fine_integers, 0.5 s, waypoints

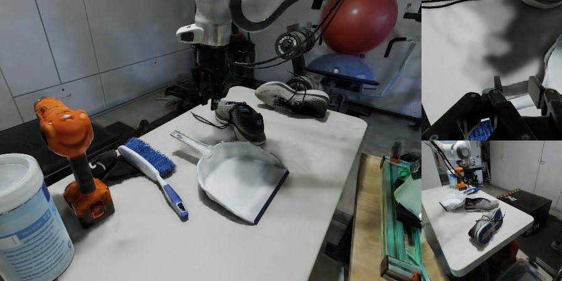R 615 174 149, 3 -1 -100, -96 30 -3, 38. Camera 291 750 451, 40 -74 -54, -87 -50 3
61491,17448,14891,-18553,25159,-333,3799

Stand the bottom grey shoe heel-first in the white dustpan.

58367,11340,15462,-26212,16630,-188,3846
